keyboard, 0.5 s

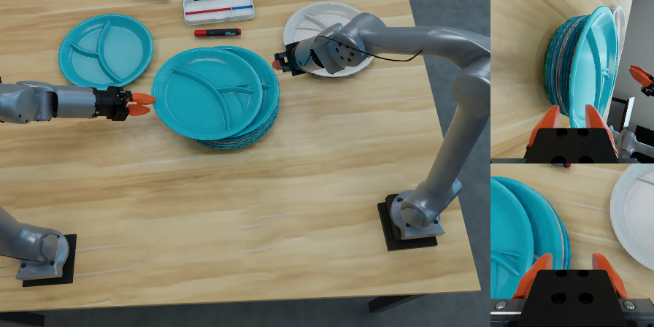R 76 851 640, -30 81 49, 92 12 37, 43. L -239 858 532, 75 59 32, 55 -81 21, 29. Camera 999, -2 91 41, 100 2 0

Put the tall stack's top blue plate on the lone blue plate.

L> d13 f11 w6 x29
